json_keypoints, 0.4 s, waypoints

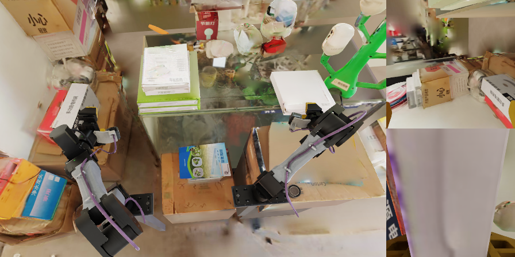R 349 -534 46, 99 1 -12, 12 -4 99, 35. L 287 330 173, 92 -14 -36, -36 3 -93, 93. Camera -168 -7 896, 47 -2 -88, -8 -100 -2
{"right": {"points": [230.0, -535.9, 60.5, 345.7, -533.1, 18.6, 352.4, -535.3, 73.5]}, "left": {"points": [175.9, 345.9, 216.9, 266.3, 331.5, 121.0, 306.9, 327.6, 225.9]}}

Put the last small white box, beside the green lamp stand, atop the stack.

{"right": {"points": [228.6, -540.9, 73.8, 347.4, -542.3, 54.2, 349.0, -542.7, 74.2]}, "left": {"points": [175.9, 345.9, 216.9, 266.3, 331.5, 120.8, 307.0, 327.6, 226.1]}}
